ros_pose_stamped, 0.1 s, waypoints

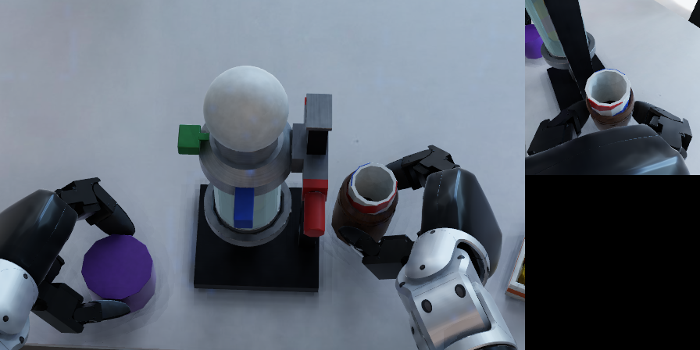R 397 -85 49, 38 71 -59, 87 -48 -2, 47, tips -16 47 128, -17 103 125, -50 35 57. L 339 121 46, 1 -70 -71, 100 2 -1, 56, tips 10 48 127, 12 114 135, 44 38 56. Camera 4 -1 863, 46 1 -89, 2 -100 0
right_pose: {position: {x: 0.3974, y: -0.0854, z: 0.0486}, orientation: {x: -0.772, y: -0.449, z: -0.384, w: 0.237}}
right_gripper: {position: 0.0470}
right_thumb: {thumb_x: -0.0158, thumb_y: 0.0470, thumb_z: 0.1282}
right_index: {index_x: -0.0172, index_y: 0.1032, index_z: 0.1255}
right_middle: {middle_x: -0.0503, middle_y: 0.0355, middle_z: 0.0567}
left_pose: {position: {x: 0.3385, y: 0.1212, z: 0.0460}, orientation: {x: 0.646, y: 0.661, z: -0.269, w: 0.269}}
left_gripper: {position: 0.0564}
left_thumb: {thumb_x: 0.0100, thumb_y: 0.0477, thumb_z: 0.1271}
left_index: {index_x: 0.0117, index_y: 0.1141, index_z: 0.1348}
left_middle: {middle_x: 0.0439, middle_y: 0.0378, middle_z: 0.0561}

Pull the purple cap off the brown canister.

right_pose: {position: {x: 0.3975, y: -0.0866, z: 0.0478}, orientation: {x: -0.772, y: -0.450, z: -0.383, w: 0.236}}
right_gripper: {position: 0.0000}
right_thumb: {thumb_x: -0.0158, thumb_y: 0.0471, thumb_z: 0.1281}
right_index: {index_x: -0.0175, index_y: 0.1043, index_z: 0.1256}
left_pose: {position: {x: 0.3383, y: 0.1210, z: 0.0465}, orientation: {x: 0.646, y: 0.662, z: -0.269, w: 0.268}}
left_gripper: {position: 0.0134}
left_thumb: {thumb_x: 0.0101, thumb_y: 0.0476, thumb_z: 0.1271}
left_index: {index_x: 0.0117, index_y: 0.1142, index_z: 0.1348}
